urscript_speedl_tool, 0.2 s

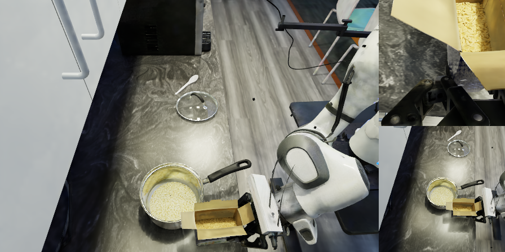R 106 690 224, -69 72 -7, -10 1 100, 43. Camera 739, 0 76 65, 100 0 0

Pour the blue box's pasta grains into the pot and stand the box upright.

speedl(in_tool([0.002, -0.002, -0.001, -0.01, 0.00, -0.01]), a=5)
rq_move(249)
